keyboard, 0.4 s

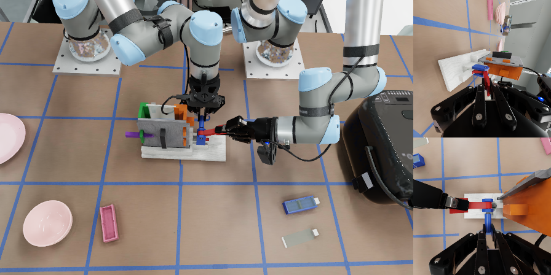R 32 720 460, 0 99 -17, -100 1 2, 16. L 87 702 401, -89 42 20, -43 -90 1, 13. Camera 823, 6 88 47, 100 -7 0

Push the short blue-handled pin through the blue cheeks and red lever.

R> r1 s1 x15 L> x13
